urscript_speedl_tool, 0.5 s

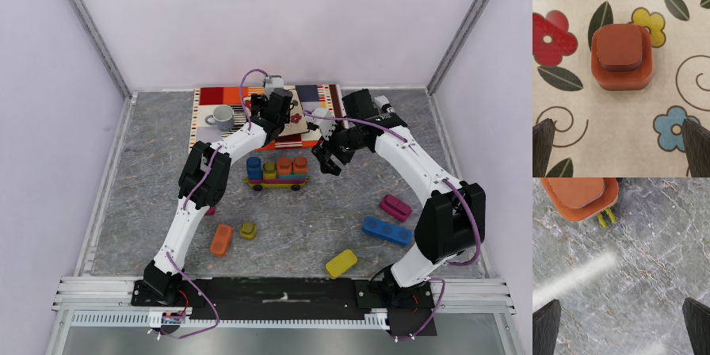R 152 795 504, -52 81 29, 49 0 87, 74. L -18 881 757, -10 43 90, 99 7 8, 75. Camera 951, -3 87 49, 100 3 0

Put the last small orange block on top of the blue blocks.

speedl(in_tool([-0.012, 0.002, -0.008, -0.01, -0.02, 0.02]), a=5) # right
rq_move(35) # right
speedl(in_tool([-0.008, 0.003, 0.011, 0.01, 0.00, 0.01]), a=5) # left
rq_move(34) # left
